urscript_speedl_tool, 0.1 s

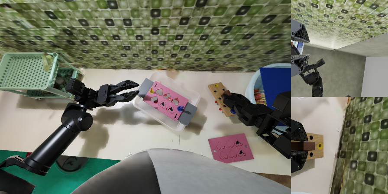R 353 520 143, -15 66 74, 98 -1 20, 18. L -59 383 136, 93 -35 9, 3 -18 -98, 23. Camera 607, -6 96 26, 100 6 0

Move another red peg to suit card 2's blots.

speedl(in_tool([-0.007, -0.004, 0.009, 0.00, 0.00, 0.00]), a=5) # right
rq_move(255) # right
speedl(in_tool([0.000, 0.000, 0.000, 0.00, 0.00, 0.00]), a=5) # left
rq_move(191) # left
